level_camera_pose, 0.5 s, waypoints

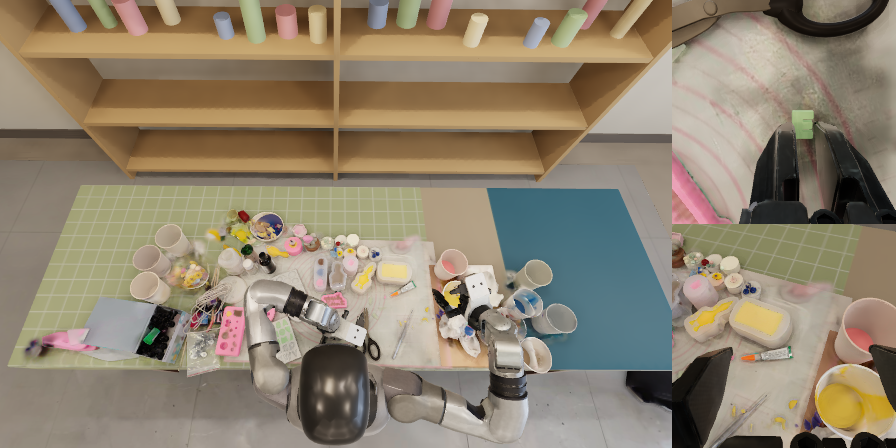R 288 814 239, -30 61 73, 94 5 34, 81. L 18 1011 152, 22 97 -12, -41 -2 -91, 11. Camera 1024, 1 89 45, 100 -1 0
R572704310470561573594505534081 L505753288522597488459498409011

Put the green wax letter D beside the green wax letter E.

L505752288523597489458499409022
